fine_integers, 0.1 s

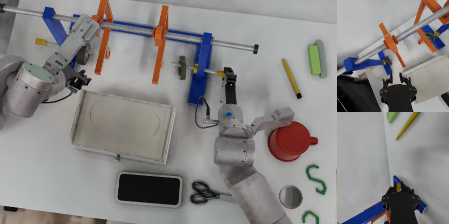R 519 -86 56, 86 7 -50, -51 2 -86, 17. L 450 275 151, 49 -5 -87, -43 -88 -19, 26. Camera 129 14 1100, 25 3 -97, 13 -99 0
51938,-8587,5629,-15825,15547,-8371,1670,45041,27528,15091,-28794,7338,-7769,2627

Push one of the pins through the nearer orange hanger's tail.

51927,-8590,5625,-15814,15539,-8380,0,43466,31038,14365,-27236,10793,-6944,2664
